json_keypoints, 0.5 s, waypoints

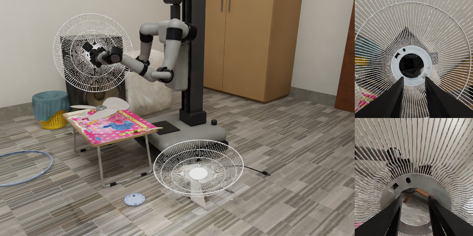R 493 -136 698, 16 94 31, 72 -33 62, 39. L 505 -63 705, -5 -100 8, -70 9 71, 31. Base. Camera 993 1695 968, -47 -81 -34, -87 50 0
{"right": {"points": [473.9, -248.7, 660.5, 472.3, -126.7, 679.9, 514.2, -146.0, 716.0]}, "left": {"points": [510.7, 56.1, 695.0, 487.4, -61.0, 723.0, 522.7, -65.7, 686.9]}, "base": [0.0, 0.0, 0.000]}

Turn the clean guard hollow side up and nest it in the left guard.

{"right": {"points": [474.5, -249.3, 660.6, 466.6, -124.5, 674.6, 521.2, -149.5, 721.6]}, "left": {"points": [512.6, 20.2, 695.4, 489.8, -97.1, 722.8, 525.1, -101.5, 687.0]}}
